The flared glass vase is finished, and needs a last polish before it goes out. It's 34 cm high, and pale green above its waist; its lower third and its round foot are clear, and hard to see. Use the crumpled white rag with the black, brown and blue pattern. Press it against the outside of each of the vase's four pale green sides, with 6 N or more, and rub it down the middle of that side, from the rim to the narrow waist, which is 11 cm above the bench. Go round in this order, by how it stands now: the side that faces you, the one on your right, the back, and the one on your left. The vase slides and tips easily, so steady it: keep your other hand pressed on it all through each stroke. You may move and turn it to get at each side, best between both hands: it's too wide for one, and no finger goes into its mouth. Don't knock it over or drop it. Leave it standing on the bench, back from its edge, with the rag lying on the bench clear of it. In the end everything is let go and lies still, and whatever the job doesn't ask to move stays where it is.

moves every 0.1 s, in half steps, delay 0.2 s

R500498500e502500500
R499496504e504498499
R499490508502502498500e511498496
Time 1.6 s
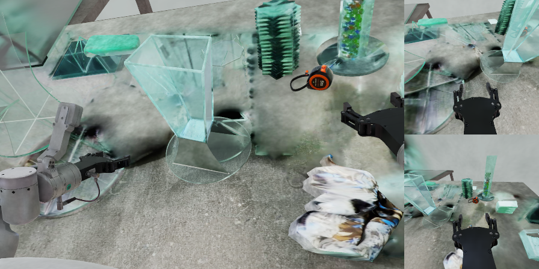C546 R548611365490525596599500511071e519640246 L415648387525559577595499469071e369637269

R498486510504502499500e516496493
R496484511506502499500e518494489
R495484513507502497500e523492488
R491484515504504499500e529490487
R491484515504504501500e533488488
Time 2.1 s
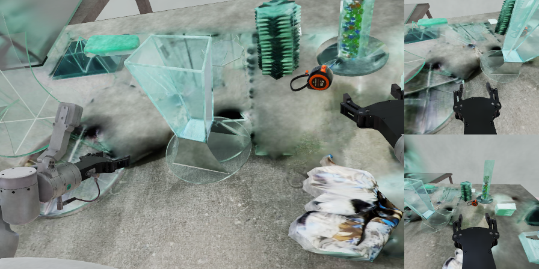C546 R548607368492521598600500508071e523639245 L415648387525559577595499469071e369637269

R489488514502504500500e535486486
R491492515502506502500e537484487
R489498514501506504500e539482485
R490506512497508506500e542480483
R488516508493508507500e541478485
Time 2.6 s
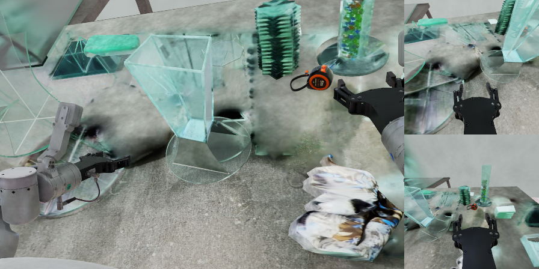C546 R547604372497517599600503502071e531636241 L415648387525559577595499469071e369637269

R489524506491508506500e541476485
R491536502488510508500e541474485
R492546497484510507500e541472485
R492556488480510507500e541470485
R495564483479512506500e539470487
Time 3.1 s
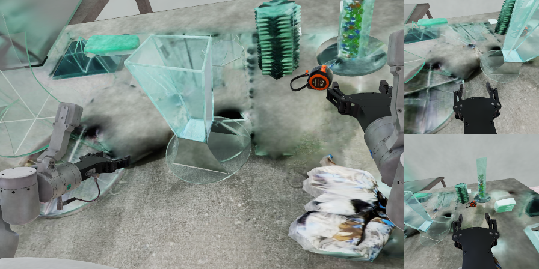C546 R545609373505524597599511492071e541630238 L415648387525559577595499469071e369637269

R496572477475512505500e539470489
R497576471471512505500e536470492
R501576464471514503500e534470494
R502574458471512501500e532470492
R501574451469510500500e530470493
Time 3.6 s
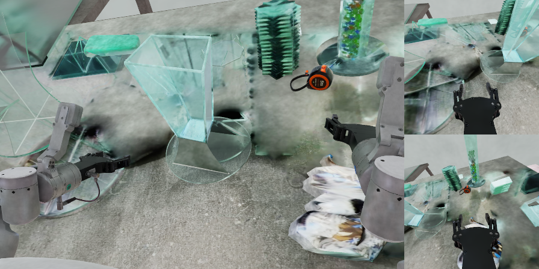C546 R545627368515546588596514476071e550623235 L415648387525559577595499469071e369637269

R504570448470510498500e527472495
R506562448472510497500e523474496
R505554450474508497500e519478497
R504544456478506498500e517480497
R505534462482506497500e513484498
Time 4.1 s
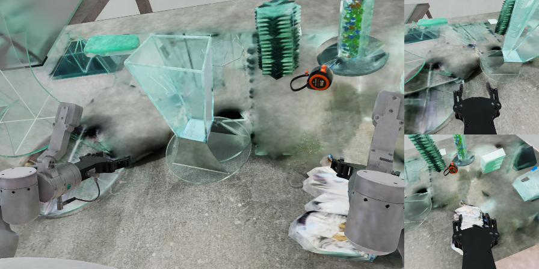C546 R547645355524567571593506463071e556616234 L415648387525559577595499469071e369637269

R503526470486504497500e509488498
R499516484492500499500e505492497
R499506494e502496498
R499502496
hold
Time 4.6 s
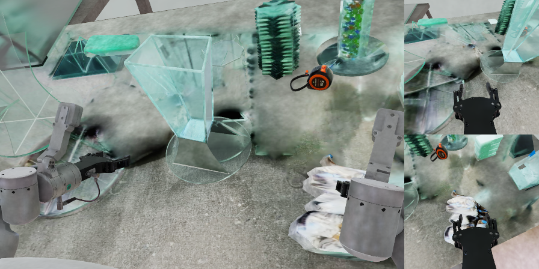C546 R548651348527574562591500460071e559613234 L415648387525559577595499469071e369637269

hold
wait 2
R490516512493504503500
R479532525489508506500
R476540532490508508500
R481542527490508508500
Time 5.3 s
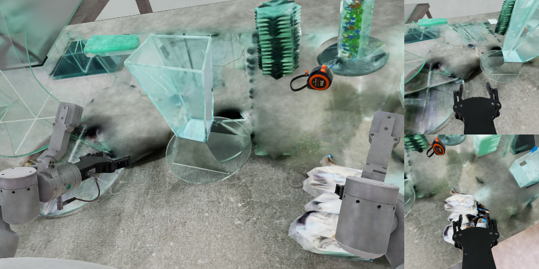C546 R547654348528577557591499458071e558615236 L415648387525559577595499469071e369637269

R487540518491506506500
R490520512e500502520
R495518505e508494510
R502522502500502500500
R502526500
